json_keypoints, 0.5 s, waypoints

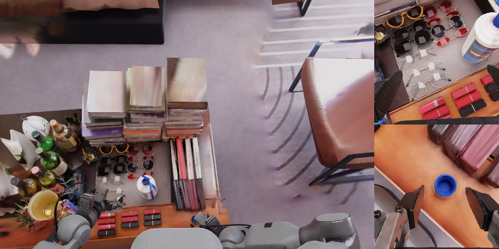R 253 -62 32, 36 36 -86, 71 -70 0, 55. L 331 284 198, 55 -15 -82, -26 -97 0, 100. Camera 40 -12 1480, 42 -1 -91, 0 -100 1
{"right": {"points": [210.3, -105.8, 134.9, 226.7, -35.9, 31.6, 280.2, -89.1, 31.7]}, "left": {"points": [265.0, 302.0, 296.0, 315.6, 225.6, 197.8, 346.9, 341.9, 197.3]}}

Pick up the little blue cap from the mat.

{"right": {"points": [215.0, -102.3, 126.2, 232.1, -32.6, 23.1, 284.6, -85.0, 23.1]}, "left": {"points": [265.0, 302.0, 296.0, 315.7, 225.6, 197.8, 347.1, 341.9, 197.5]}}
